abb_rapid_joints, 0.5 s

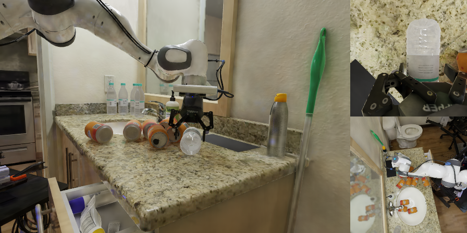R joints -32 56 -33 -72 14 115 -78, 377 -619 24, -26 -5 -96, -26 96 2, 84. Camera -294 -838 211, 92 38 -15, 38 -92 3
MoveAbsJ [-32.3,55.7,-33.1,-72.0,14.4,115.1,-77.8], vmax, fine, tool0;
g_MoveTo 83.6;

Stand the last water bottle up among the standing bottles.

MoveAbsJ [-32.8,56.0,-32.7,-71.8,14.4,116.8,-78.0], vmax, fine, tool0;
g_MoveTo 23.2;
